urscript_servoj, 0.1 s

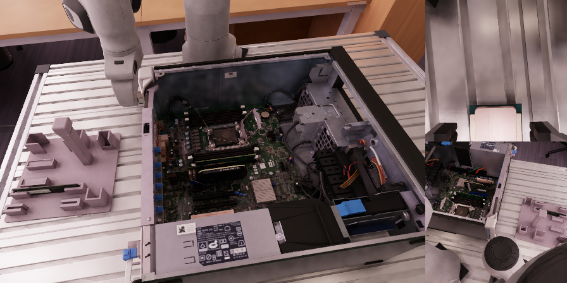R joints -70 20 4 -160 -133 178 -1, 147 -165 0, 1 -1 -100, 92 39 0, 63. Camera 595 219 510, -55 -20 -81, -32 95 -1
servoj([-1.2187, 0.3572, 0.0707, -2.7938, -2.3238, 3.1096, -0.0155])
rq_move(49)

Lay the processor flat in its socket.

servoj([-1.2179, 0.4200, 0.0800, -2.7512, -2.3491, 3.0984, 0.0201])
rq_move(39)
